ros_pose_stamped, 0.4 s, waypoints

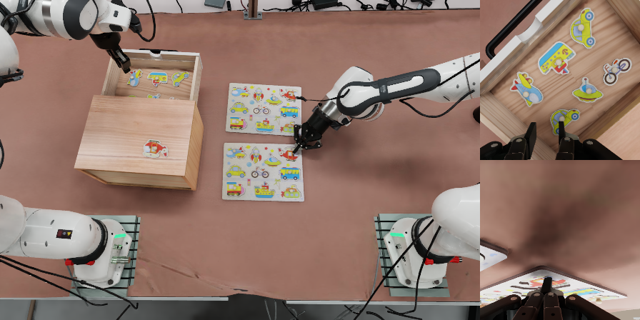R 323 -153 17, -54 54 -64, -71 -70 1, 0. L 532 432 257, -5 2 -100, -74 -68 3, 30. Camera -52 39 1041, 31 2 -95, 0 -100 -2
right_pose: {position: {x: 0.3227, y: -0.1528, z: 0.0172}, orientation: {x: -0.836, y: 0.352, z: 0.390, w: 0.160}}
right_gripper: {position: 0.0000}
left_pose: {position: {x: 0.5318, y: 0.4320, z: 0.2570}, orientation: {x: 0.915, y: -0.402, z: -0.028, w: 0.003}}
left_gripper: {position: 0.0298}

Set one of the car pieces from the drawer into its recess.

right_pose: {position: {x: 0.3276, y: -0.1448, z: -0.0026}, orientation: {x: -0.835, y: 0.353, z: 0.390, w: 0.163}}
left_pose: {position: {x: 0.5227, y: 0.4431, z: 0.2404}, orientation: {x: 0.975, y: -0.214, z: -0.055, w: -0.012}}
